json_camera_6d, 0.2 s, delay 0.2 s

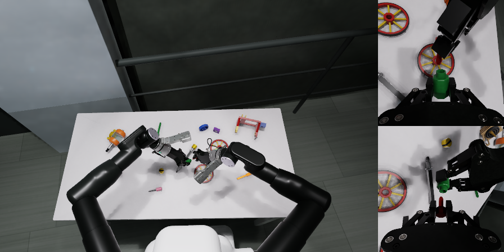R 37 152 1157, -53 17 83, -65 -71 -27, 13. L -11 172 1181, 66 47 59, 11 71 -69, 19. Camera 1277, 0 -46 -89
{"right": {"position": [0.037, 0.152, 1.157], "rotation": [-0.544, 0.685, -0.486, -0.651, -0.709, -0.271], "gripper": 0.013}, "left": {"position": [-0.011, 0.172, 1.181], "rotation": [0.744, -0.522, -0.418, 0.113, 0.713, -0.692], "gripper": 0.019}}

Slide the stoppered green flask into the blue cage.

{"right": {"position": [0.033, 0.153, 1.157], "rotation": [-0.540, 0.686, -0.487, -0.651, -0.708, -0.275], "gripper": 0.000}, "left": {"position": [-0.011, 0.174, 1.183], "rotation": [0.744, -0.524, -0.415, 0.113, 0.711, -0.694], "gripper": 0.004}}
